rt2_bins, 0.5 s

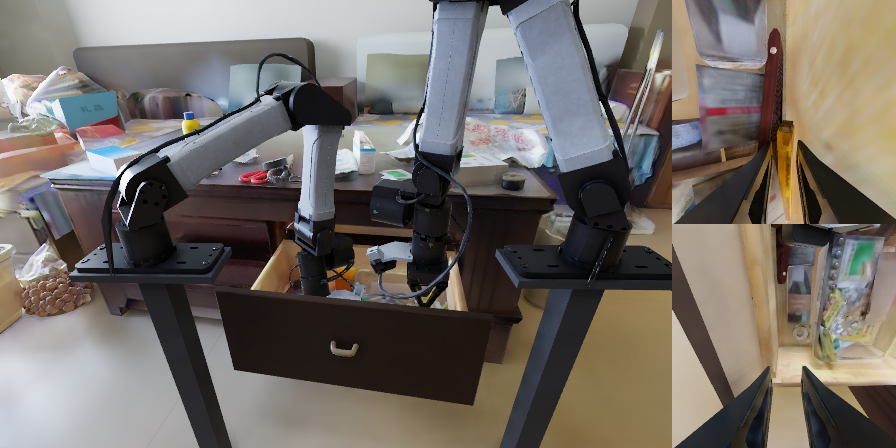R 94 -118 394, 0 -1 -100, 99 -14 0, 32. L 120 76 253, -40 -16 -90, -92 10 39, 27. Camera -408 1 801, 89 7 -45, 6 -100 -3

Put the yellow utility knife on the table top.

0 128 128 128 128 128 128 168 128 127 128 128 128 128 184
